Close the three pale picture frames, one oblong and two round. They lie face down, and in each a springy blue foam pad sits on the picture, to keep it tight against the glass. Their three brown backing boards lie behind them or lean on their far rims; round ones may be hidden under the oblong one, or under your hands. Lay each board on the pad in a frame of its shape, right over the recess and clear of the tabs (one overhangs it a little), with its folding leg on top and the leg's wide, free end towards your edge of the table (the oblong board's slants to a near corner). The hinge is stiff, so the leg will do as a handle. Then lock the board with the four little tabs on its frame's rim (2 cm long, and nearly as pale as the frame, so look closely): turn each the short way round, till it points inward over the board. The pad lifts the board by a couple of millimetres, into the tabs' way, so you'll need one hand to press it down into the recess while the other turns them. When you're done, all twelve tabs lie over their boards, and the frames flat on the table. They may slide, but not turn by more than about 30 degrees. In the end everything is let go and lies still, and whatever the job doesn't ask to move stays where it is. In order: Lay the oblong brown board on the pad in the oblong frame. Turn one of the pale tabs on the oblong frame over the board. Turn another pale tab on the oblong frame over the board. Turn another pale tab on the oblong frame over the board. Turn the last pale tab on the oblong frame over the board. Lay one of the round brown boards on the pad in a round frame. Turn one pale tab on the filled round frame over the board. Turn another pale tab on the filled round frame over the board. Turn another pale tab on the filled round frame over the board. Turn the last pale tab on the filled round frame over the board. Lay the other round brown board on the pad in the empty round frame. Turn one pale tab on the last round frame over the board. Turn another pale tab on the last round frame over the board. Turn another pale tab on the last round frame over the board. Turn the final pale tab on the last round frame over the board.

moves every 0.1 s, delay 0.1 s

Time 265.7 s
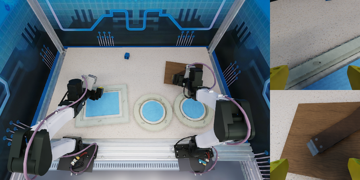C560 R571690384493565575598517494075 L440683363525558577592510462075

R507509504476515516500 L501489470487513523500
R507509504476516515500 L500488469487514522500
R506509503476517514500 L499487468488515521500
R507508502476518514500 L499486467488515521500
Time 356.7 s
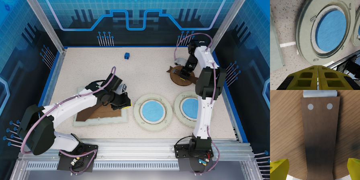C560 R584702398500600502554498584074 L492683331560580503579440507000

R499521504
R500518504
R499518503
R499518502
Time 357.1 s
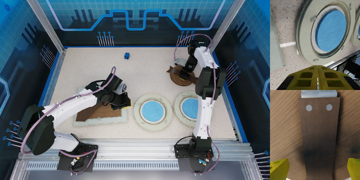C560 R584703398500600503554498584074 L492683331560580503579440507000

R499518502
R499517502
R499515501
R499511501
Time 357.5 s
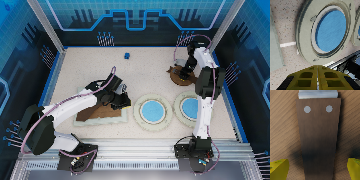C560 R584705398500600502554499584074 L492683331560580503579440507000

R499505501
R499502501
R500502501
R499502501500500500460
